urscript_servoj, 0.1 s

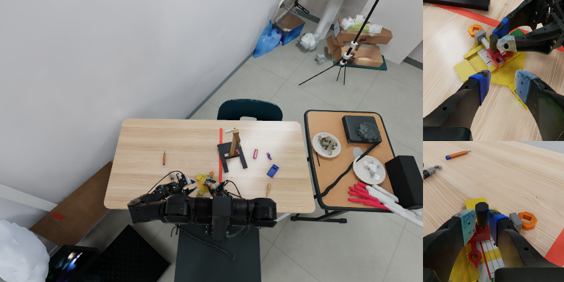R joints 7 6 -62 42 16 -6 43, 240 69 50, 70 70 -14, 71 -70 3, 12. L joints -4 -61 55 80 -21 -25 -27, 205 134 84, 37 -78 -51, -90 -43 0, 25. Camera -160 24 1328, 46 2 -89, 4 -100 0
servoj([0.1176, 0.1080, -1.0739, 0.7341, 0.2855, -0.0984, 0.7460]) # right
rq_move(222) # right
servoj([-0.0672, -1.0648, 0.9636, 1.4010, -0.3664, -0.4306, -0.4784]) # left
rq_move(186) # left

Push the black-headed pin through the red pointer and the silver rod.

servoj([0.1294, 0.0911, -1.0752, 0.6831, 0.2875, -0.0857, 0.7582]) # right
rq_move(255) # right
rq_move(190) # left
